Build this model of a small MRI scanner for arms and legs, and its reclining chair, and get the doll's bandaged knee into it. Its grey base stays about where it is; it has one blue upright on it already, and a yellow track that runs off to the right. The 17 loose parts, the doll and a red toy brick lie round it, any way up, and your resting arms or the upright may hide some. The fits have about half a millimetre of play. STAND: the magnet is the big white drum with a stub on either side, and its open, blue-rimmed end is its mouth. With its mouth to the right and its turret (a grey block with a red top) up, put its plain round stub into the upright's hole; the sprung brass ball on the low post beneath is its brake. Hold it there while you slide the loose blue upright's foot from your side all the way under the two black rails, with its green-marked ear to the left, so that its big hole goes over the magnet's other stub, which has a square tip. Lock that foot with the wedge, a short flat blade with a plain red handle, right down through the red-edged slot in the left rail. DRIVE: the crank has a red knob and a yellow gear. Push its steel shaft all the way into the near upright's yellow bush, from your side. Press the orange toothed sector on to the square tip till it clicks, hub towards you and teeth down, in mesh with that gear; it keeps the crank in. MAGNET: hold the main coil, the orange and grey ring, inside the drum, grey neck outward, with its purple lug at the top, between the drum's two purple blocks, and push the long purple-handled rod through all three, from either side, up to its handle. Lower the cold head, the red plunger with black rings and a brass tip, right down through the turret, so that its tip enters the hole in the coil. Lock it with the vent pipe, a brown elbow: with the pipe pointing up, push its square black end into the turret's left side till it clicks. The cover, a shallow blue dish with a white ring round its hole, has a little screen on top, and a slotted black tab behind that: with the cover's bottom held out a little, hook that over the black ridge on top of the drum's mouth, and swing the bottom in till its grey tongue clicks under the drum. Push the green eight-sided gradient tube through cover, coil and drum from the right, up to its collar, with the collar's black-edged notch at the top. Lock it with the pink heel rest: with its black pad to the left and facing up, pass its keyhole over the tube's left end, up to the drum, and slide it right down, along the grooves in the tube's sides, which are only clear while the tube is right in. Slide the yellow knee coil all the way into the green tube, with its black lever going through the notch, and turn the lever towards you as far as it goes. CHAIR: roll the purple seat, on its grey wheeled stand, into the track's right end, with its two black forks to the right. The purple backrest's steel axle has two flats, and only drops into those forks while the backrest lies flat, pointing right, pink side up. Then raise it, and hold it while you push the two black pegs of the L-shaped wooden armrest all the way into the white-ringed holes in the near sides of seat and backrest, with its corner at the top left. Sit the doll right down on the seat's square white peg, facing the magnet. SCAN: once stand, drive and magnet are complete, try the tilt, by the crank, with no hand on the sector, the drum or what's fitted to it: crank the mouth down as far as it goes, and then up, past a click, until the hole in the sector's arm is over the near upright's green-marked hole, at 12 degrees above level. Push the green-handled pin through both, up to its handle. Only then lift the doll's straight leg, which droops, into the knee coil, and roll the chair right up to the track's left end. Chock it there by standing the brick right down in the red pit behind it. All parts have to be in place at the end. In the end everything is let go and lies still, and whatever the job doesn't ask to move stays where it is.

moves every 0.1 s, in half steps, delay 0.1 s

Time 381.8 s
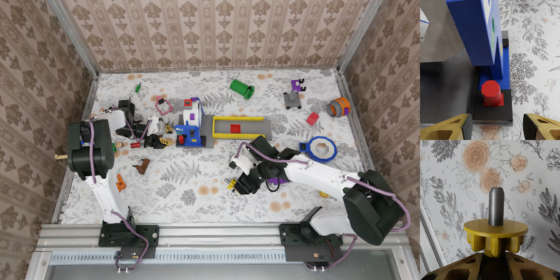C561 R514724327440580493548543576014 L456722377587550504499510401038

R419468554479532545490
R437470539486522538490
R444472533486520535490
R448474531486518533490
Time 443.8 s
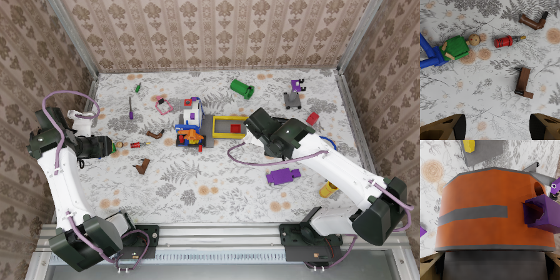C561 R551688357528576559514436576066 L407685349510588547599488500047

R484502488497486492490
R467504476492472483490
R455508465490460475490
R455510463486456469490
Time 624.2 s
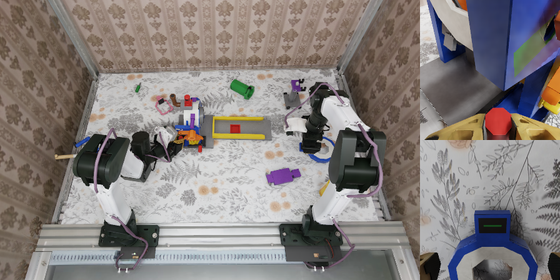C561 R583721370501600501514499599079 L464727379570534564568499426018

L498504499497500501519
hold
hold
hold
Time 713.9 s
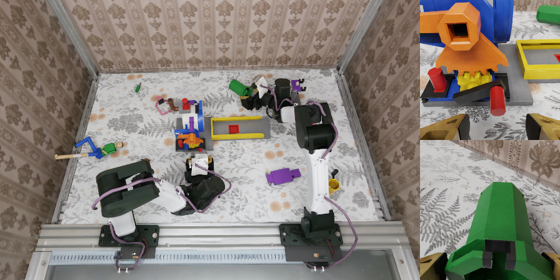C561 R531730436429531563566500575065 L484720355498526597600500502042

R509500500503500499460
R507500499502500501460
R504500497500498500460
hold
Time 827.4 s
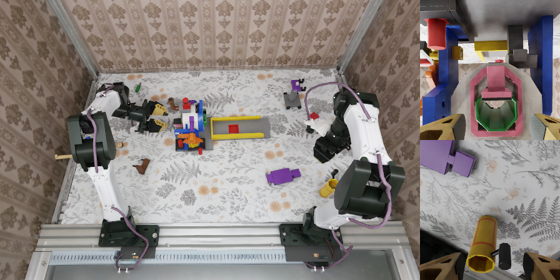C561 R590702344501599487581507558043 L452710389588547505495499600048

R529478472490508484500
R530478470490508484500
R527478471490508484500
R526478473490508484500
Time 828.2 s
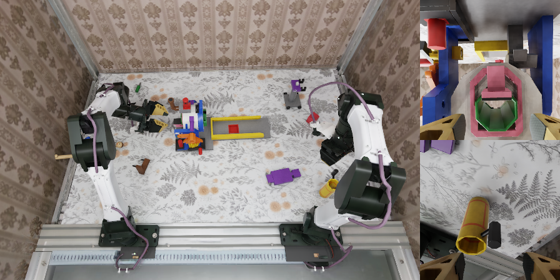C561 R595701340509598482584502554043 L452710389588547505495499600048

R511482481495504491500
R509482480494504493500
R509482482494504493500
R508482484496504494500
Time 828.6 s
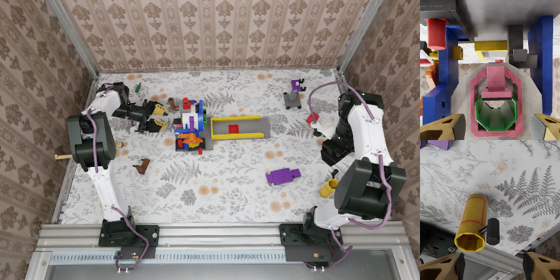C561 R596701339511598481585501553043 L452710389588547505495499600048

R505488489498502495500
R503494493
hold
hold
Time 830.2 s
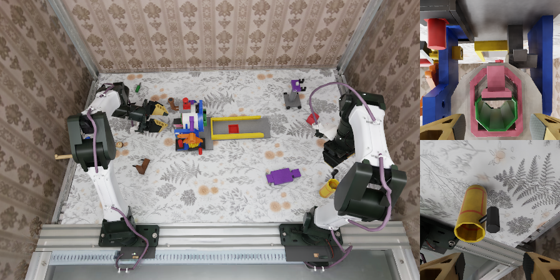C561 R597701338513597479585500552043 L452710390588547505495499600048

R505544498
R504538500
R504534500
R504534495
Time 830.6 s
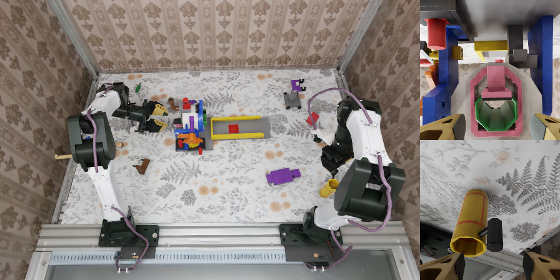C561 R598706336512597478586501551043 L452710390588547505495499600048

R504530497
R504528497
R504528497
R503530495
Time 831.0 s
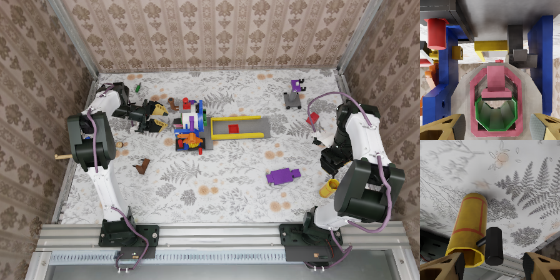C561 R598710336512597479586500551043 L452710390588547505495499600048

R503526495
R502520496
R501514498
R502512496
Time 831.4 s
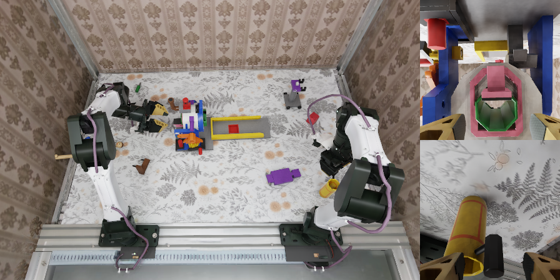C561 R598712336512597479586500551043 L452710390588547505495499600048

R500512496
R500508496
R501506498
hold
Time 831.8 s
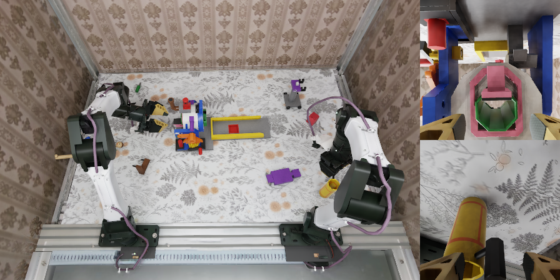C561 R598713335512597480585500552043 L452710390588547505495499600048

hold
hold
hold
hold
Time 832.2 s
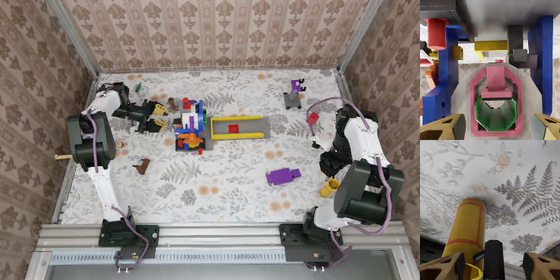C561 R599713335513597480585500553043 L452710390588547505495499600048

R500500500498500499460
R500500500498500499460
R500500500498500499480
R498500499498500499487
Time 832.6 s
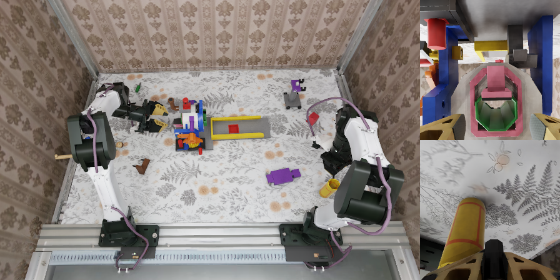C561 R599713335513597480585499553014 L452710390588547505495499600048

R498500499498500499487
R498500499498500499487
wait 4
R498474499 L492496494504504506500
R498448499 L485494486510510511500
R484436510506494507490 L473486474519518520500
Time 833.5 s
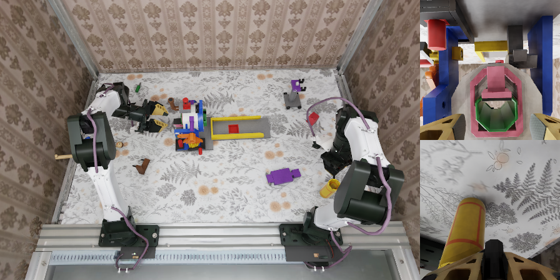C561 R599712335514597479585499553014 L452710389588547504496498600048

R468436520514486513490 L463480465526524525500
R448444526521476521490 L455472459529528532500
R433444534528468529490 L451466454535530534500
R426444544533464533490 L450466452536534537500
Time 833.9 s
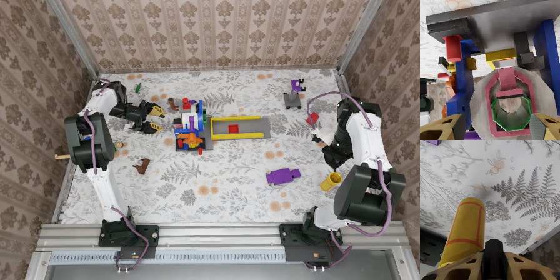C561 R596705339512598486582498557014 L448709386582557502508486599048

R421448549537460535490 L450470447534534536500
R420452553537460538490 L449474449533534538500
R419456554539460539490 L447476448531534537500
R419456563544460538490 L448478446531534537500
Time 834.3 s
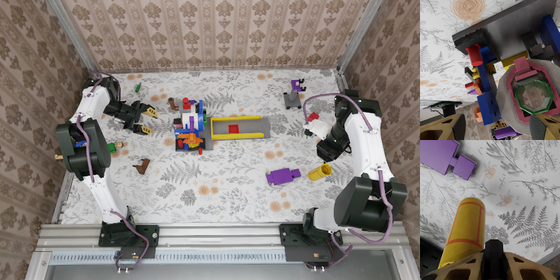C561 R586699345498600501570500571014 L441703380571571502529469591048

R418456570546458538490 L446482446531534537500
R416456575551458537490 L447486444529534538500
R417456578554458536490 L448490442526534539500
R416456580555458537490 L447492444526534539500
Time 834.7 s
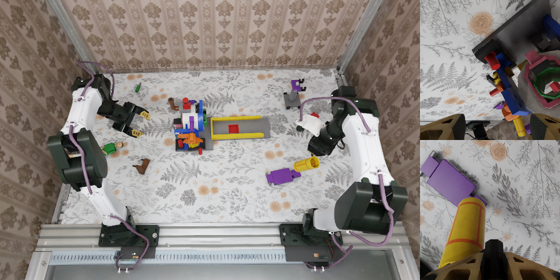C561 R577697350484598512559499581014 L435699376560580506545460580048

R415458577554456539490 L447492444526536539500
R415464572552456540490 L446490446528534540500
R414468570552456540490 L445490447529534538500
R412470569552456540490 L444490449530534539500
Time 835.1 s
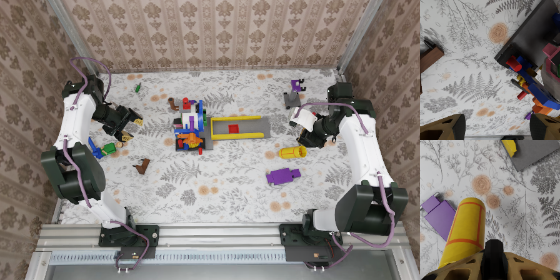C561 R568694358468591525545492589014 L429695369547587511564457564048

R411468571554454541490 L444490456530534539500
R413466572554454541490 L444492460531536541500
R413466572554454541490 L443490466533536542500
R413472572552454540490 L444490469534536540500
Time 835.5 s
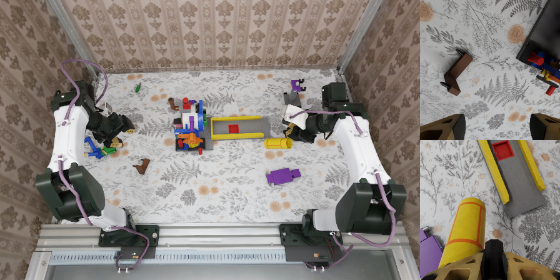C561 R558693365450580533531481593014 L423692361535592519579460547048

R412474569552454540490 L442488473536536541500
R413474567554454541490 L441488474538536542500
R414472565554452541490 L443486475538536542500
R417472563554454541490 L444486478538536542500
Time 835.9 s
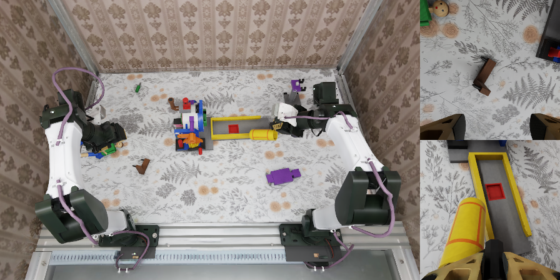C561 R547694373434566535519469593014 L416688354524593529591468527048

R419472559552454540490 L445484481536534541500
R425474551550456539490 L451488488532532540500
R429474546549458537490 L455488492529530536500
R435476538547462536490 L469494501520522527500
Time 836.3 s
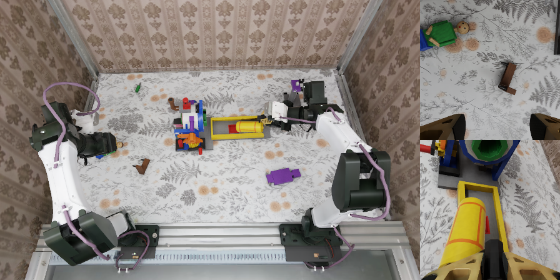C561 R538696381420550533509457590014 L410685349514590542597480510048

R440478533544462532490 L478498509514514518500
R444478529543464531490 L487502514508510511500
R448480526539466530490 L487504514507506508500
R452478522538468527490 L487504514506504505500
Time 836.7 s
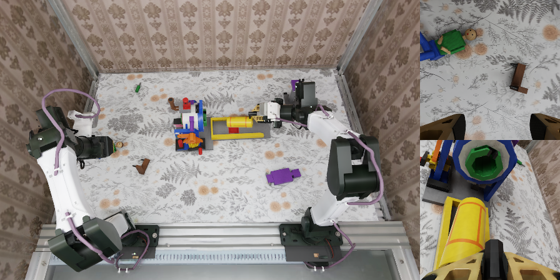C561 R531698387412538528504446584014 L408684348511589545599486502048

R456478519536470526490 L487504514506502505500
R459480516533472524490 L490504511505500504500
R462480515531472524490 L496502509
R465482512527474522490 L497500505
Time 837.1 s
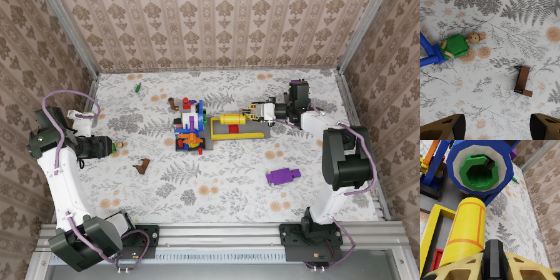C561 R525700391407528523501437578014 L407685349510588547599488501048

R468480511527474522490
R469474510525476521490
R471472510525476521490
R468468507523480517490
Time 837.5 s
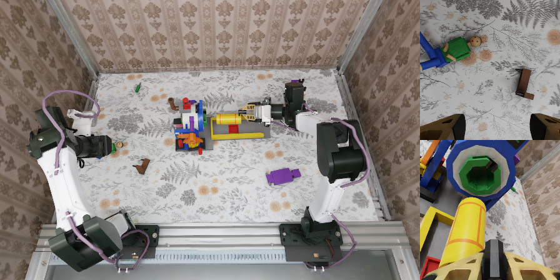C561 R523703392405523520500434575014 L407685350510587547599489501048

R467466504520482514490
R467462500518484513490
R471464501517486510490
R472470502515488510490
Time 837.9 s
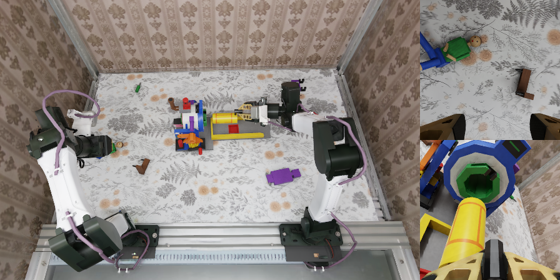C561 R519702392403519517499432573014 L407685350510588547599489501048

R474474503514488509490
R476474504514490509490
R481476507514492509490
R486476507514492509490
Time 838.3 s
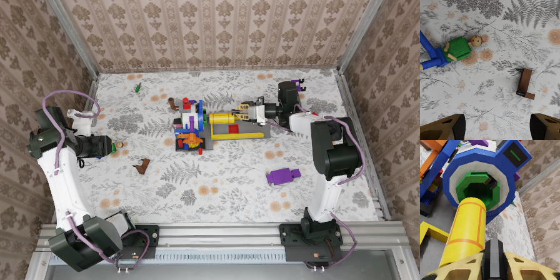C561 R517701392403518516499431572014 L406685349509588547599489501048

R489480508512492508490
R490482506511492505490
R490484506511492505490
R491482505513492506490
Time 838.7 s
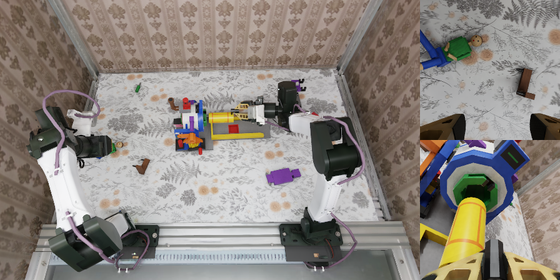C561 R516700392403517516499431572014 L406685349509588547599489501048

R492484503511492505490
R494486499508494506490
R495488497505494504490
R497492496
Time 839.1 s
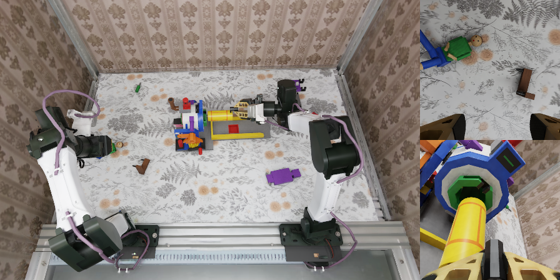C561 R515699393402515515499428569014 L406685349509588547599489501048

R499496497
hold
hold
hold
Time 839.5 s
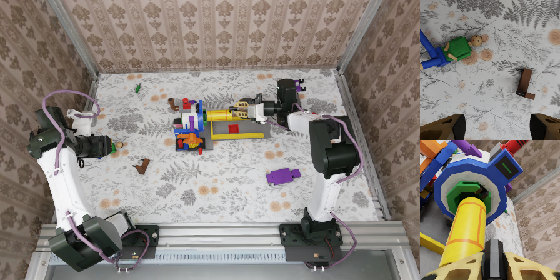C561 R515698392402514513499427568014 L406685349509588547599489501048

hold
R501504498
R502504496
R501506494497502501490
R502506490
R502506490
R503510488
R503512488
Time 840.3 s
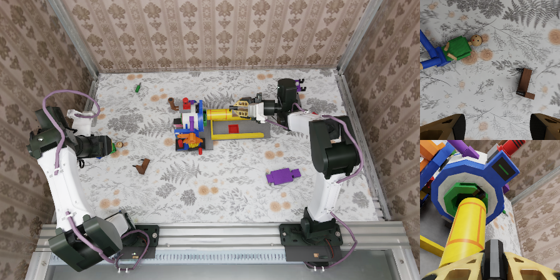C561 R515697393402513513500427568014 L406685349509588547599489501048

R503512488
R503514488
R503514488
R502510490
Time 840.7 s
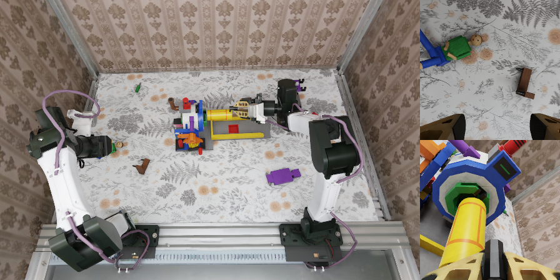C561 R515698392402513513500427569014 L406685349509588547599489501048

R502500496
R501496498
R500494500
R500494500
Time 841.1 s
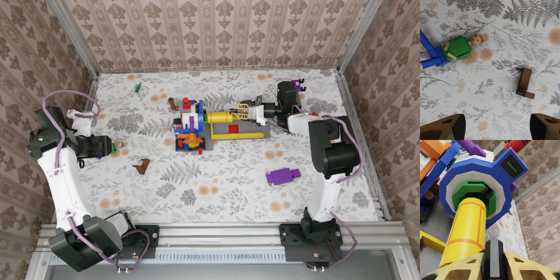C561 R515699391402513513499428570014 L406685349509588547599489501048

R500492500
R500492500
R500494500
R500494500
R500494500
R500492500
R499494502
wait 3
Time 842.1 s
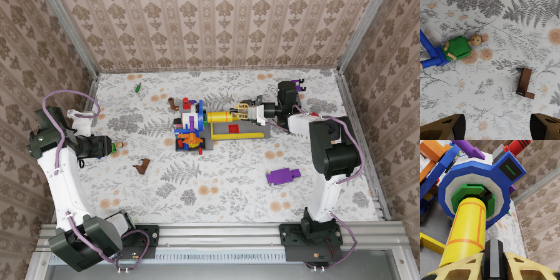C561 R515699391402513513500428569014 L406685349509588547599489501048

R498500504498500499490
R496498503
R496498503
R496498503
R498498504
R498498504
R498498504
R498498504
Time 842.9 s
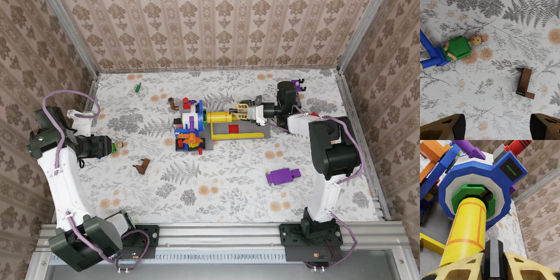C561 R515699391402514513499428570014 L406685349509588547599489501048

R498496504
R498498504
hold
hold
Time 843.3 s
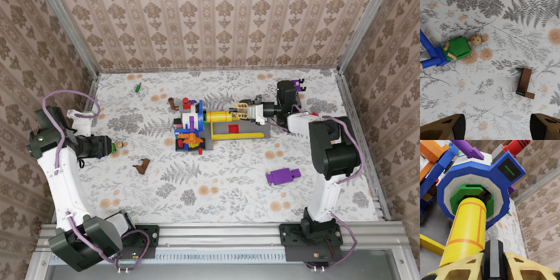C561 R514698391402514513499428570014 L406685349509588547599489501048

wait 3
R497502501
R496502500
R493504501
R493502501
R493502501
